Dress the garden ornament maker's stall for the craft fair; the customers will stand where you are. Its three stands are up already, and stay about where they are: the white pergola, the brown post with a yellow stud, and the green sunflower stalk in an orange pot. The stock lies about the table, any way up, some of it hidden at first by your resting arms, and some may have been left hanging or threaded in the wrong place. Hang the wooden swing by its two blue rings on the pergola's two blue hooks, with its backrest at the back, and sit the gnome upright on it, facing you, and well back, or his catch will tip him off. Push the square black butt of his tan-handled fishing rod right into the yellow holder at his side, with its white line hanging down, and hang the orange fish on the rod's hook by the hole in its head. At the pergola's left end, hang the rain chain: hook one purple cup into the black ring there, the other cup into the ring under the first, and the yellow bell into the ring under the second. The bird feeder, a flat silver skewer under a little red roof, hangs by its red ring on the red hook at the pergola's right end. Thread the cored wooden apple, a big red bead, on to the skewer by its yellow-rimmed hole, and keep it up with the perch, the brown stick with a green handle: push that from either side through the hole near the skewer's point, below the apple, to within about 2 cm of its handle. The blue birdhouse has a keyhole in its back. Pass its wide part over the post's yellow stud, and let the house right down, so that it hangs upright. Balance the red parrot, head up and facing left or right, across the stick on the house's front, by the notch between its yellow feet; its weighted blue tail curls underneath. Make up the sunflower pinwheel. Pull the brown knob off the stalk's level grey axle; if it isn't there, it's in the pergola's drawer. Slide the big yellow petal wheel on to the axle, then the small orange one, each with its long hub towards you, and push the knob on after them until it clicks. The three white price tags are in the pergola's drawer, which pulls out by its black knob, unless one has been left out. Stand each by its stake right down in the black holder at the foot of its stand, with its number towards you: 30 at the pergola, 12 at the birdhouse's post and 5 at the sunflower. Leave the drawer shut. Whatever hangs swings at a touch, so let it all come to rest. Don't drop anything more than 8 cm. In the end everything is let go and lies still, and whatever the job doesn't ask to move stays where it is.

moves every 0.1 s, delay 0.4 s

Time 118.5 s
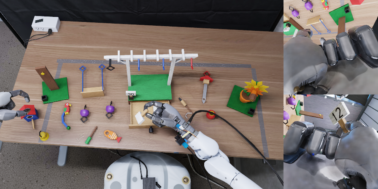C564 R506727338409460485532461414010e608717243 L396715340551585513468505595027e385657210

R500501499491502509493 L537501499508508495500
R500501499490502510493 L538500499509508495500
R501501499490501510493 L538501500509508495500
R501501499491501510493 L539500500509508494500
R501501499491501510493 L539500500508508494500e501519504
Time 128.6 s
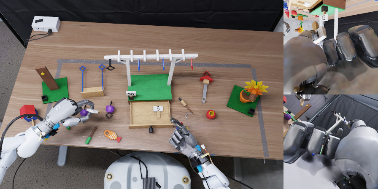C564 R535740332440427534548434442020e614709223 L450742346582555517515452587008e390694248

R515495500503498490500 L471508509496497504494
R519494502505498488500 L464509513496495505494
R513496501503499492500 L475504510498497503494
R513496501503499492500 L476505510496496504494
R516495500504499489500 L471507513494494505494
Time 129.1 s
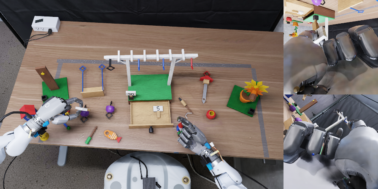C564 R543738333426439529536429439020e622700225 L435747350577562517512460591008e389692251

R520494502505499487500 L466509514494493507494
R519494501504498487500 L466509515493493507494
R519494500504498487500e509474501 L466508516492492508494
R518494500504498488500e507478498 L468507516492493508494
R520495501504498488500 L470508514492493507494
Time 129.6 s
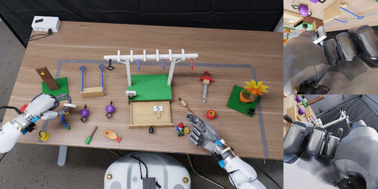C564 R551736333416451523524428435020e628689228 L421751356570569519506468595008e388689255

R521495501505498487500 L469509516491492507494
R519496501504498487500e505472507 L469507517492492508494
R518498500503498487500e502479495 L471505517492493508494e500499503
R521496500504499487500 L471505517492493508494e502503504
R521495502504499488500 L471502519494492506494
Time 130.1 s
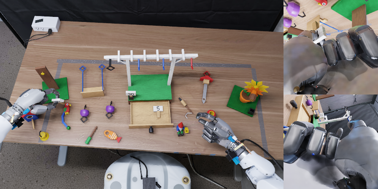C564 R559732333407467518512429431020e632678229 L407755364559579517498481598008e386685256

R522495502504500488500 L470503520494492506494
R521492503505499488500e498505470 L469504520493492507494
R521491503505499488500e497507472 L470504520493492507494
R524486506507499487500 L483500513497495504494
R526484507509498484500 L495497507
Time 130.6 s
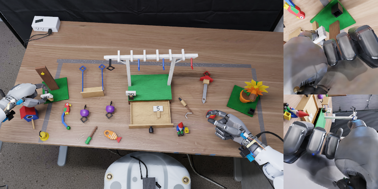C564 R568731333401488512499432427020e633669226 L392760371545588511487495599008e386684258

R529487505508498482500 L501499502e502506500
R530488504507498482500e498497484 Le503507500
R529487504507498482500e498498485
R528485505508498482500
R528485505509498482500
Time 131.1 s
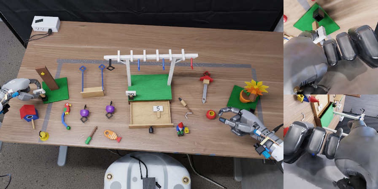C564 R581728334402517508483442420020e632669215 L383761377537593508479500598008e387685262

R528488503508498482500
R528488503507497482500
R527487503507497482500
R528488504507498482500
R528488503507498482500
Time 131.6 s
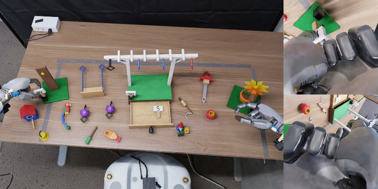C564 R594724334411545508471458414020e631667210 L383761378538592508478500598008e387686262

R524488502507497484500 Le503506501
R520489502506498487500 Le503506501
R517493502505499489500
R509495501503499494500
R506495501502499495500
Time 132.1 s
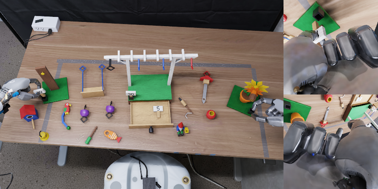C564 R608719335430570510465478409020e631665207 L383761377537592508478500598008e388686262

R508497500502499494500
R508496500502499495500e499504498
R506496501502499496500e499504499
R506495502502499495500
R507496501502499495500
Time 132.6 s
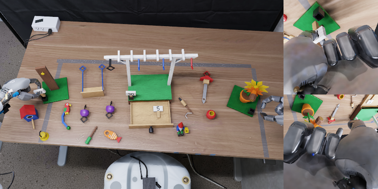C564 R615717335442580513464489407020e630664206 L383761378537592509478500598008e388687262

R506495501503499496500
R503497501502499498500
R502498501
hold
hold
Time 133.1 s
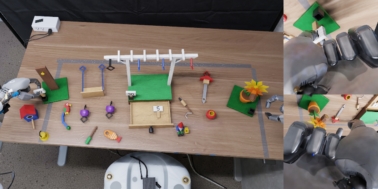C564 R618716335448584514465494407020e630664205 L383761378538592508478500598008e388687262

R498499501
R498499501
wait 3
L499500500501498504494
L499499500503496508494
L502499497503496510494
L503502495502497510494
L503503495501499506494e499501484
